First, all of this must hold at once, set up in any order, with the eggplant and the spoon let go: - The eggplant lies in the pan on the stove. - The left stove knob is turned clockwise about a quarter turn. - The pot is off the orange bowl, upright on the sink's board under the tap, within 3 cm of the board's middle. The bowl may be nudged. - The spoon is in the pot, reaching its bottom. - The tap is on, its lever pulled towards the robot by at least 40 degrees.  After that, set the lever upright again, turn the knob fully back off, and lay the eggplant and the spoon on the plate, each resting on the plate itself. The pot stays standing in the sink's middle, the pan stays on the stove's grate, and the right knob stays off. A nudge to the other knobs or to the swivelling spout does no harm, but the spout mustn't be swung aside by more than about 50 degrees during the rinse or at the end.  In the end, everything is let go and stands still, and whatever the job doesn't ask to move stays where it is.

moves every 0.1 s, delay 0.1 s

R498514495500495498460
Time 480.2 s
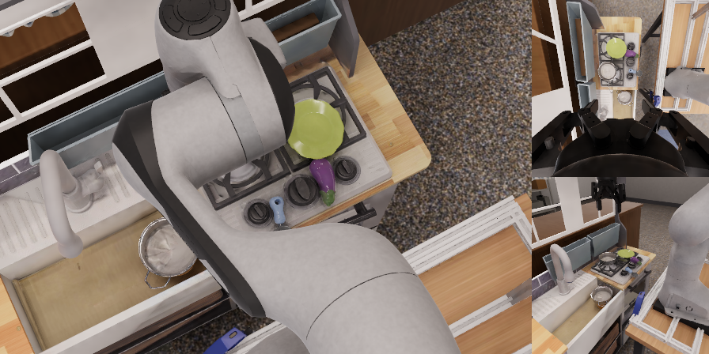C572 R484779357500600501548501412085e539697251

R496528490500491497460
R493552482500483494460
R491572476501477491460
R490586472501472489462
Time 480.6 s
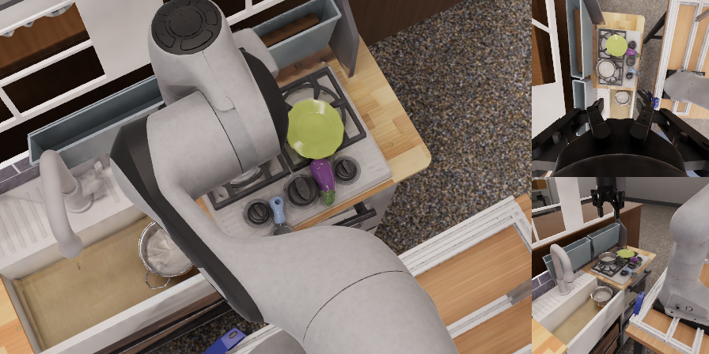C572 R482786353503600501555499417060e539697252

R490592470500470488471
R490593470499470488480
R490592471497470488489
R489590472497472488500
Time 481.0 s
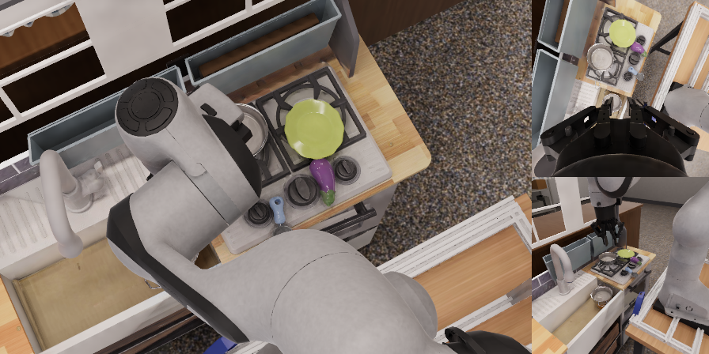C572 R479811344513599504576493435027e535694259

R486589472496473489500
R482584473496479492500
R478580473496485495500
R477571477497492499500
